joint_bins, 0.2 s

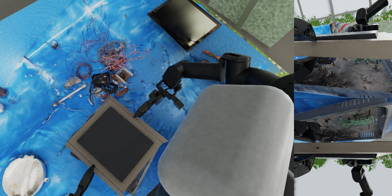R joints -36 -32 63 -59 91 -52 -53, 330 -3 118, -6 99 -8, -1 8 100, 28. L joints -17 83 -77 -91 -60 -15 53, 268 288 132, 44 -84 -30, -7 30 -95, 34. Camera 161 67 931, 24 -20 -95, -64 -77 0

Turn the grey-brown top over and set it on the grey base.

127 127 128 124 127 128 138 47 129 129 127 126 129 131 125 88
